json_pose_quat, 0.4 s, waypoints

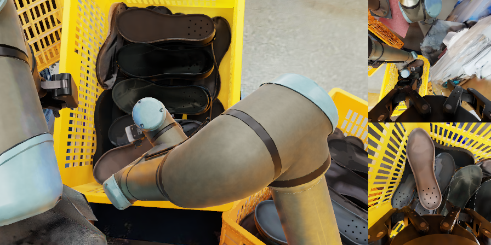R 654 -35 479, 50 -12 -86, 85 25 46, 88. L 276 163 1034, 43 18 -88, -10 98 15, 88. Camera -107 -24 1457, 63 -5 -78, -8 -100 0
{"right": {"position": [0.654, -0.035, 0.479], "rotation": [0.240, 0.602, 0.753, 0.114], "gripper": 0.088}, "left": {"position": [0.276, 0.163, 1.034], "rotation": [0.224, -0.031, 0.970, 0.085], "gripper": 0.088}}

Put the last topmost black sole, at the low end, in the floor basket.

{"right": {"position": [0.633, 0.011, 0.468], "rotation": [0.184, 0.448, 0.868, 0.114]}}
